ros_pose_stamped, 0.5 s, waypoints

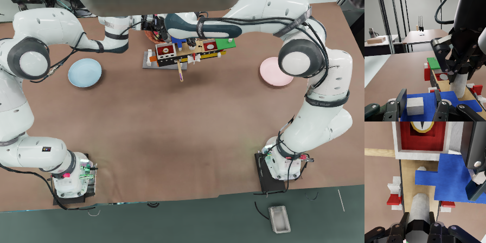R 495 -116 299, 10 -37 -92, 99 15 4, 31. L 576 -49 304, -2 -96 -28, -100 4 -5, 43. Camera -203 -15 1121, 34 -2 -94, -8 -100 -1
right_pose: {position: {x: 0.4952, y: -0.1161, z: 0.2985}, orientation: {x: 0.641, y: 0.742, z: -0.112, w: 0.162}}
right_gripper: {position: 0.0307}
left_pose: {position: {x: 0.5756, y: -0.0488, z: 0.3042}, orientation: {x: 0.542, y: -0.587, z: 0.432, w: 0.419}}
left_gripper: {position: 0.0427}

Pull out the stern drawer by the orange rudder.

right_pose: {position: {x: 0.4900, y: -0.1136, z: 0.2968}, orientation: {x: 0.673, y: 0.715, z: -0.118, w: 0.152}}
right_gripper: {position: 0.0002}
left_pose: {position: {x: 0.5792, y: 0.0327, z: 0.3207}, orientation: {x: 0.549, y: -0.585, z: 0.431, w: 0.414}}
left_gripper: {position: 0.0421}
